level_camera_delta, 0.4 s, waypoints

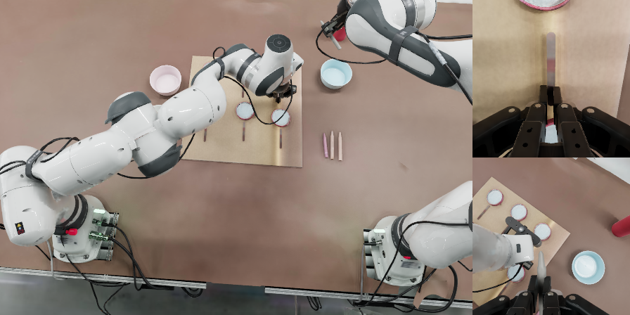R 273 827 654, -17 96 23, 81 0 58, 9. L 167 1182 628, 12 99 2, 99 -12 -7, 7. Camera 1206, 1 95 32, 100 -1 0

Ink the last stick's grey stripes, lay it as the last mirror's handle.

R500499501500500500491 L496504513503498502493
